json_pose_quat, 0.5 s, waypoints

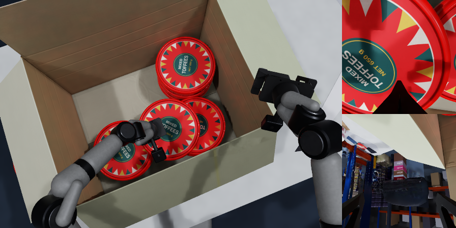R 550 -273 627, 68 -18 -71, 24 97 -1, 89. L 462 65 234, 5 -13 -99, -35 93 -14, 0. Camera 320 5 1356, 19 0 -98, -2 -100 0
{"right": {"position": [0.550, -0.273, 0.627], "rotation": [0.377, 0.112, 0.918, -0.051], "gripper": 0.089}, "left": {"position": [0.462, 0.065, 0.234], "rotation": [0.015, -0.178, 0.981, -0.070], "gripper": 0.000}}

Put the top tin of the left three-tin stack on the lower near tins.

{"right": {"rotation": [0.371, 0.111, 0.920, -0.054], "gripper": 0.090}, "left": {"position": [0.454, 0.068, 0.186], "rotation": [0.011, -0.174, 0.982, -0.069]}}
